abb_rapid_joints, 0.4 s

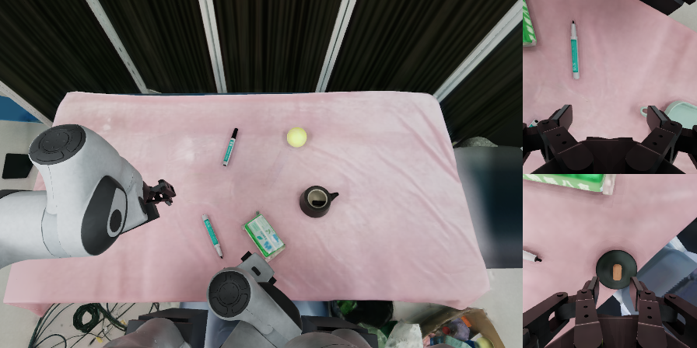R joints 29 -5 37 -170 11 166 51, 150 34 65, 0 0 -100, -67 -74 0, 36. L joints 8 -36 -8 -164 -6 127 112, 320 254 228, -1 -1 -100, -48 88 0, 85. Camera 163 -14 881, 37 1 -93, 5 -100 1
T_ROB_R: MoveAbsJ [29.1,-4.6,36.5,-169.6,11.4,165.6,51.5], vmax, fine, tool0;
T_ROB_R: g_MoveTo 35.9;
T_ROB_L: MoveAbsJ [8.4,-36.3,-8.3,-164.0,-6.3,127.3,111.9], vmax, fine, tool0;
T_ROB_L: g_MoveTo 85.0;

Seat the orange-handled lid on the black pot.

T_ROB_R: MoveAbsJ [27.3,-4.8,37.9,-170.2,11.4,165.9,51.2], vmax, fine, tool0;
